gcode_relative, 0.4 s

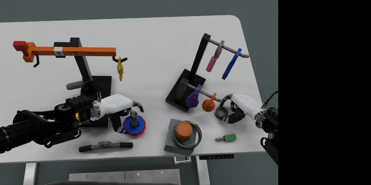R 407 -363 21, 14 78 -61, 98 -18 0, 41, tips -68 109 188, -75 172 204, -73 119 151, -92 124 140, -112 128 130. L 379 -50 54, -50 -62 -60, 78 -62 -2, 82, tips 47 94 184, 48 206 189, 53 127 144, 74 131 135, 95 135 126. Camera 82 -48 894, 44 -3 -90, -7 -100 0

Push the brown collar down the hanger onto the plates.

T1 G91 G1 X0.6 Y0.5 Z9.7 A0.0 B-0.1 C0.0 S0.0
T2 G91 G1 X1.7 Y2.8 Z8.7 A0.0 B0.0 C-0.2 S87.7
